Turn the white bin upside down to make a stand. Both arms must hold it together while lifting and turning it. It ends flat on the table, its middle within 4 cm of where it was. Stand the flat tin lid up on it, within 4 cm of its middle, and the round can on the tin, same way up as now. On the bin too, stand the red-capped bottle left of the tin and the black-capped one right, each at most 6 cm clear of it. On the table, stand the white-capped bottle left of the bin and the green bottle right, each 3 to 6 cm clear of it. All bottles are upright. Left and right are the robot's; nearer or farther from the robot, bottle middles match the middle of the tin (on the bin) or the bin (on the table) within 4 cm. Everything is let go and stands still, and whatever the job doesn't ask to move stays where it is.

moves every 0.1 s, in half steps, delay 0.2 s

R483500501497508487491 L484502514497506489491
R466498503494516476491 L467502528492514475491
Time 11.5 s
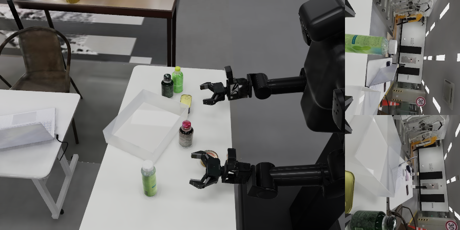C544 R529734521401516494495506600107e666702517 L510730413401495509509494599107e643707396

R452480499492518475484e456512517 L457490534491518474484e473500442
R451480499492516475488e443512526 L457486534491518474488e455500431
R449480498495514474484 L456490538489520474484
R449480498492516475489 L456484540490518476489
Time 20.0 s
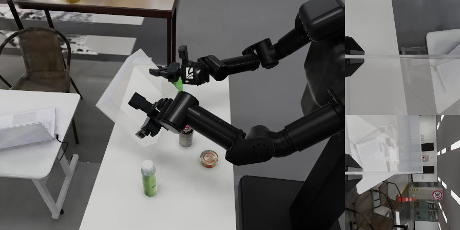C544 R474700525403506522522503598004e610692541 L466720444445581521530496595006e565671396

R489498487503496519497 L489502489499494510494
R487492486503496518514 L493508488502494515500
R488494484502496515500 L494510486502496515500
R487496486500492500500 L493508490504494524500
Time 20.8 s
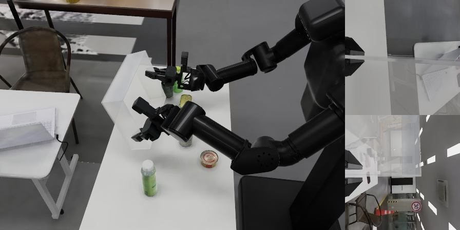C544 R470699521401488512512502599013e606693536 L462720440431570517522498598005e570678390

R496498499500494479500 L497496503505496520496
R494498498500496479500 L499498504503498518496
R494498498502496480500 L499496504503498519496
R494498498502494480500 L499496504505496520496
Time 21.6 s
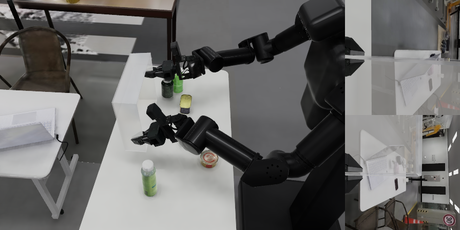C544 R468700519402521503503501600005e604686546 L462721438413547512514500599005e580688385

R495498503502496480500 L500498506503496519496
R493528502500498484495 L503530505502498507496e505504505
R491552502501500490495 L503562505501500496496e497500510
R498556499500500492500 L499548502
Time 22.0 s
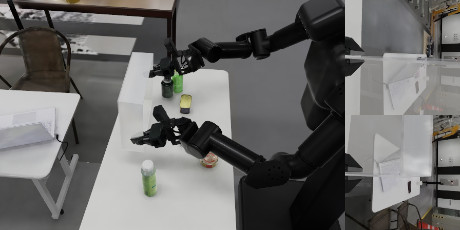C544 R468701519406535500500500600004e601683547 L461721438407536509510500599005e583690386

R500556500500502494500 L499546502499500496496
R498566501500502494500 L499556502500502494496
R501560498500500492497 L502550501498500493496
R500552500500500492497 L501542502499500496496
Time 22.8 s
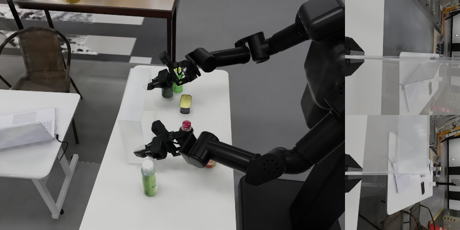C544 R466721519410543500500501600004e598684542 L462742438411544510511499599004e582691392

R499524498 L496516501e488490507
R501524498 L496516499
R502526499501500496509 L498516499500500500508
R506532500 L502520501
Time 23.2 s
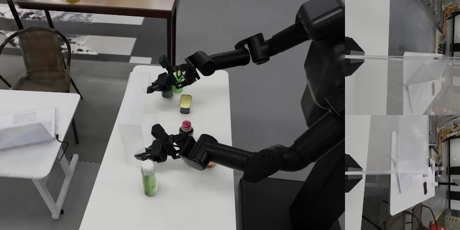C544 R466725519410543500500501600004e598685541 L462746438411545510511499599004e581690394

R508534500e504510487 L504522499
R507530498 L504526499
R507532498 L505526497
R507526498 L504520499
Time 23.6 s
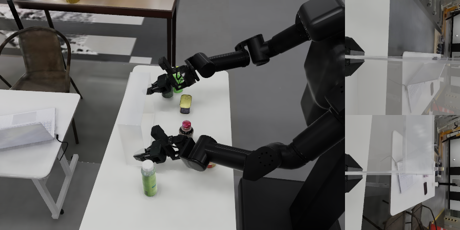C544 R466727519410543500500500600004e598686539 L461748438410543510510499599005e580689396

R507520498 L506516500
R506516500 L507512498e495496495
R506516500 L507512498e495496495
R507516498 L504510499
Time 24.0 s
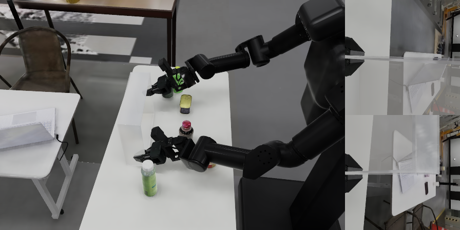C544 R466729519410543500500500600004e598686538 L461749438411544510510498599004e580689398

R506516500 L502508499
R506516500 L502508499
R506516500 L504508499
R504514499 L504508499
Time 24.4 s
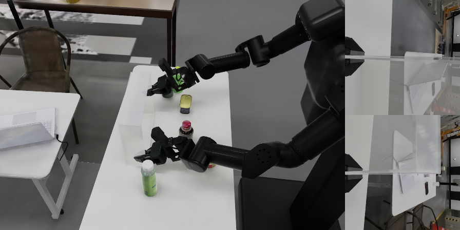C544 R466729519410544500500500600004e598686538 L461750438411544510510499599004e579689397

R504514499 L504508499
R504512499 L504508499
R504510499 L504508499
R504510499 L504508499
R504510499 L504508499
R504508499 L502508499
R504508499 L502506499
R504508499 L502506499
R502506499 L502506499
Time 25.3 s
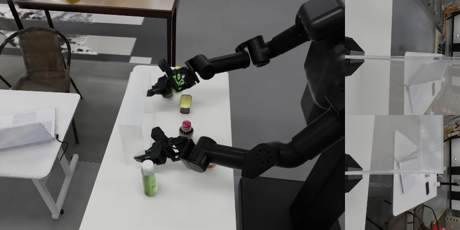C544 R466730519410544500500500600004e598686538 L462750438411544510510499599004e579689397

R502506499 L502506499
R502504499 L502506499
R502504499 L502506499
R502504499 L502506499
R501504498 L502504499
R501504498 L502504499
R501504498 L502504499
L502504499
L502504499
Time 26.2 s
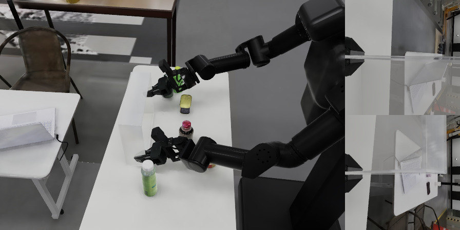C544 R466731519411545500500500600004e598686538 L462750438411544510510499599004e579689397

L502504499
L502504499
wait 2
R500500500499500502526 L500502500498500499525
R500500500499500502526 L500502500498500499525
R499498502500500500519 L496492501501500502518
R499496504500502500505 L495490503501500502505
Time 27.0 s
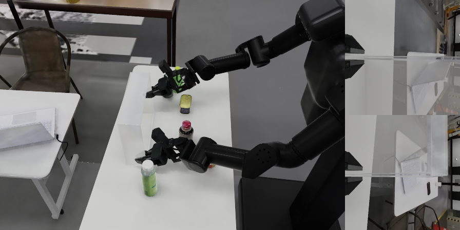C544 R466731518411545500500500600017e598687538 L463752438411545509511500599017e580689397

R497494503 L493488502
R498492501 L493488502
R497492503 L493488502
R524480505501498502500 L518472501
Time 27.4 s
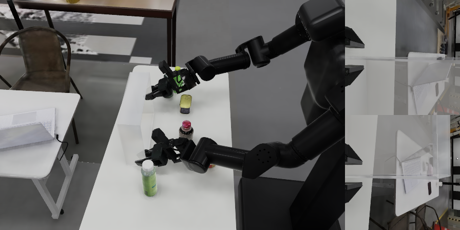C544 R467732518411545500500500600028e599687538 L463752438412546509511500599028e580689396

R548470505 L544456500501504502500
R543478510 L537464500501506502500
R542478512502494501500 L538464496499506504500
R549468512504490501500 L549454497499506504500
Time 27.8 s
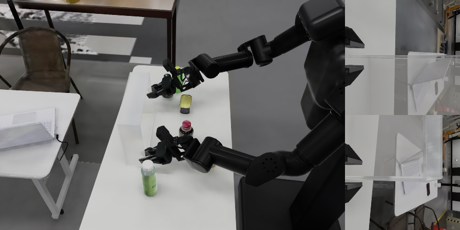C544 R472728518411545499499500600028e603688542 L468748438412546510512501599028e584691388

R553462519506490502500 L555450495501506502500
R535464522506482500491 L534440489499516502492
R517464528508474500491 L511426482495526503492
R503466532508482502493 L494432478495520505494
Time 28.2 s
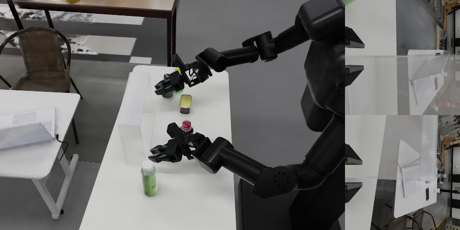C544 R481723518411545492490499600027e610687551 L479742437413546515517502598028e589692375

R496466530510480503490 L487426480496522507489
R493466525510472503491 L486422482495530505490
R489470530508484502494 L482434476495518505493
R484470529508484502494 L474432482495520505494
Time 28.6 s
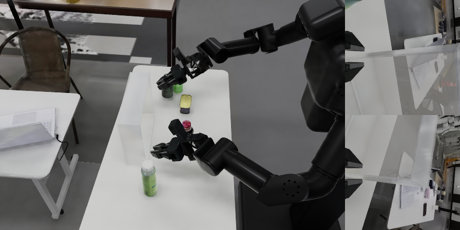C544 R483718521414546478472495596016e611681558 L480732433417548528535506593016e588685363

R480470519510472503495 L474428491495530505495
R478470527507484504500 L469432483496518507500
R467472520508486502500 L462442494496518505500
R460476508508478500500 L454444508495524503500
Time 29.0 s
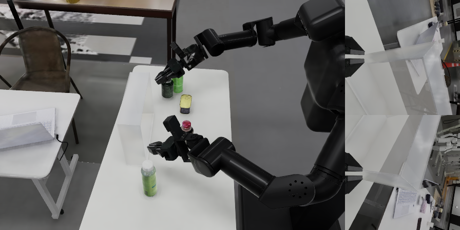C544 R481714524418547467458490590006e608675562 L477721429422549540550510586006e585677356

R457468511505480504500 L445438497494518507500
R458470501505484505495 L452446509496516505495
R463478492505488504495 L461460520497514503495
R465480484504490501500 L463462521498510506500
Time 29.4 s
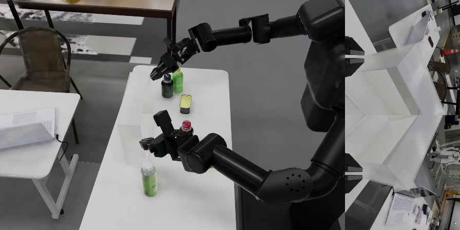C544 R475711526424549458445487583004e601671560 L470714429428550549562514577004e580671356

R470480489503490503500 L470466519501510504500
R480484497501494502500 L482474514501506504500
R491490493 L489478516
R497492489 L494484521
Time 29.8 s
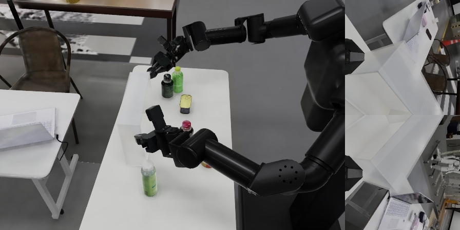C544 R469709523427550453439485578000e595669556 L465710432432551553568515572000e575668360

R498494485 L497484524
R498494485 L496484522
R497494481 L496484522
R498494479 L496484528
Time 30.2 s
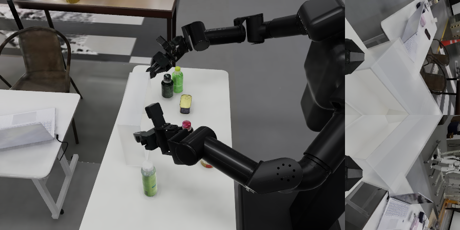C544 R468709522427550454440484578000e594668556 L465710434432551552567516572000e574668361

R500494477 L498484529
R500494477 L503484528504504501500
R502494478 L503484528504506501500
R502494480 L503484528505506504500
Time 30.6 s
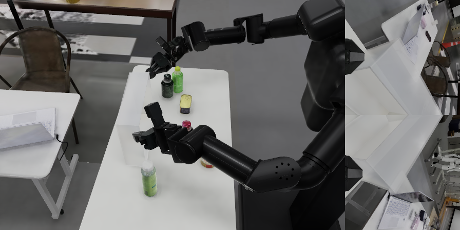C544 R468709522426551455441484579000e594668555 L464710434431551551566517573000e574668362

R502494480 L503484528505504504500e500508508
R502494478 L505484528505504504500
R502492480 L505482528504506501500
R502492480 L505482528504506501500
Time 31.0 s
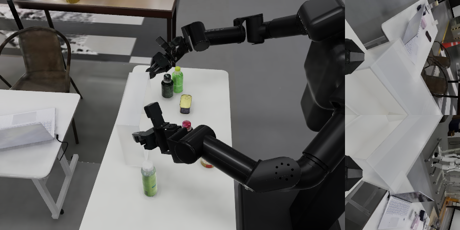C544 R468709522426551455441484579000e594668555 L464710434431551551566517573000e574668362

R502492480 L505482528505506504500
R502492480 L503482528505506504500
R502492480 L503480528505504504500
R502492480 L505480528506504502500
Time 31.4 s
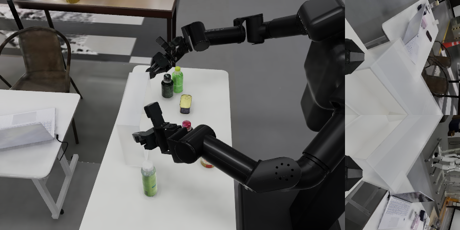C544 R468709522426551455441484579000e594668555 L464710434431552551566517573000e574669362

R502492480 L505480528506506502500
R502492480 L503480528505506504500
R502492480 L503480528505506504500
R520496479504492514500 L522484527500508515500
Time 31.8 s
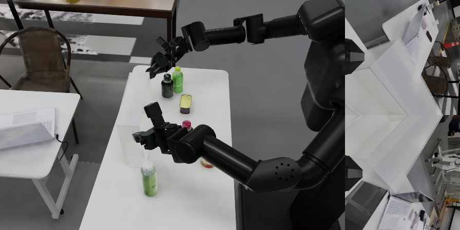C544 R468709522427551455441484579000e594669556 L464710434431552550566517573000e574669362

R539500478509490526500 L541488524496512528500
R555502480512488532500 L559488527495516534500
R562502480512486532500 L565486527492516535500
R566506479514488531500 L569490528492514535500
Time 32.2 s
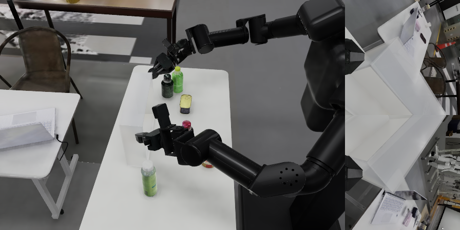C544 R472708521422544456442472576000e600671559 L467710433426545550565528571000e578670358

R567508482514488531500 L569494528493514533500
R576514480520488518500 L578500526486514521500
R583520480526490503500 L585504524478512511500
R560510479519492499500 L561498526486510506500
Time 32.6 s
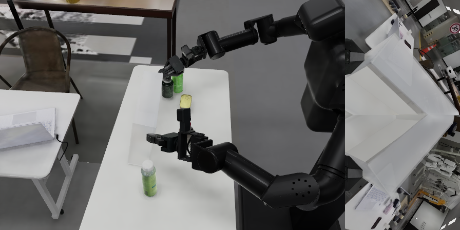C544 R481708521416531456446453570000e611673565 L477710433420532550560548565000e585672351

R558512479518490495500 L561500526485512502500
R569516478525490492500 L574506525475512499500
R556512478520490495500 L559500527484510500500
R553516480521488493500 L553502527484512500500
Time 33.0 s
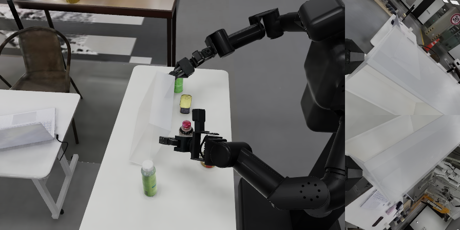C544 R495712521417540460444441558000e619669572 L490713432420539546560561552000e589669345

R560524479526486489500 L559510527475514499500
R542526485526486489500 L541514532476516497500e491504510
R515522490521488491500e495504496 L514512539482516497500e481510522
R491518493514490494500e485514487 L493508542490512499500
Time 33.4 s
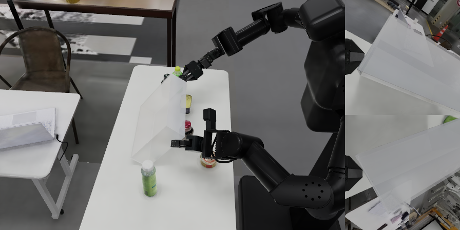C544 R505718521423553464436436543000e623664575 L500719431423549541563568536000e590667344

R481518493508492494500 L482508541492508500500
R475518493507494496500 L476510541494508498500
R472516494507494498500 L472508542496508499500
R471516494505494495500 L470508541496508499500
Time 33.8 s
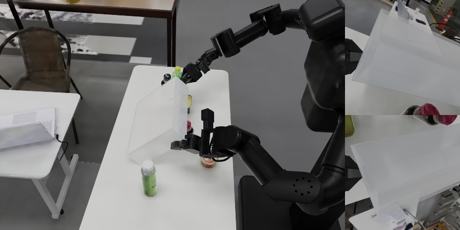C544 R504724523428562468430436532000e620666574 L499725434427557538567570525000e586669348

R468516495505494495500 L469506543496508499500
R464514494507494498500 L465506542496508501500
R464516494507494498500 L463508542494510500500
R464518494507494496500 L465512542494510498500
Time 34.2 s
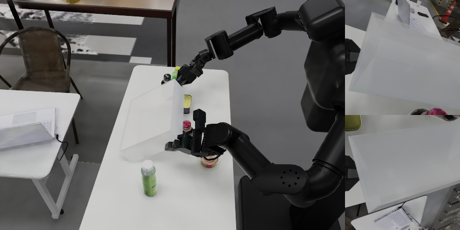C544 R499729526431567471427437528000e615668571 L494730436429561536569569519000e581670354

R464520494508494494500 L465512542494510498500
R469526493508492494500 L470518539492510498500
R472530494508492494500 L473522538492510498500
R479546494513490489500 L480536536487512496500
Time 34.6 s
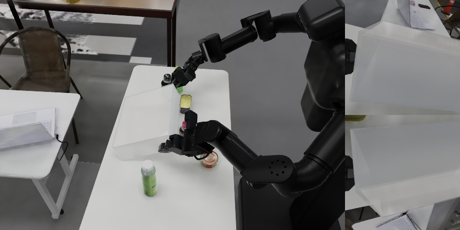C544 R492736528436573475423440521000e607670565 L486737439433566533572568511000e575671362

R483550493516488488500 L486544534485514496500
R488536492511490491500 L490530528488510497500
R494530492505492495500 L497524524495508496500
R500530492503494497500 L504522524498508499500
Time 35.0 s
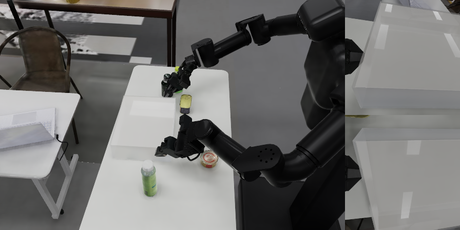C544 R490745529443579479418444512000e600671560 L483746442437572529575566500000e571671370

R505530491 L506524522500506500500
R503524488502496499500 L506520522501506498500
R501516488 L506508522
R501512488 L504504522
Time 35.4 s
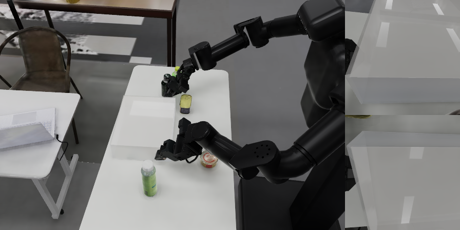C544 R489752530447582481416447508000e597672556 L483753442439574527576564496000e570673374

R501510488 L504506522
R504512487 L506508522
R504514487 L506506522
R504516487 L504506524
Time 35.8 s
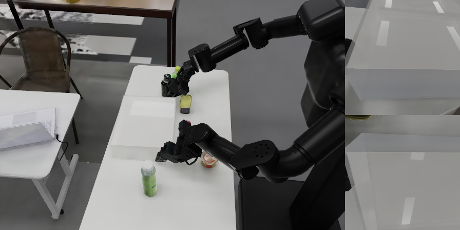C544 R490755530447583481415447507000e597673554 L483756442439575527577564495000e570674376

R504512487 L504504524
R502506486 L504498524
R500500485 L504494524
R500498485 L502492523
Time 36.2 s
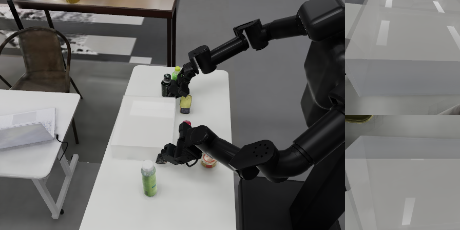C544 R490758530447583481415447507000e597674553 L484758441439575526577564495000e571675377

R500498485 L501492525
R500498485 L502492523
R500498485 L504490524
R500498485 L504490524
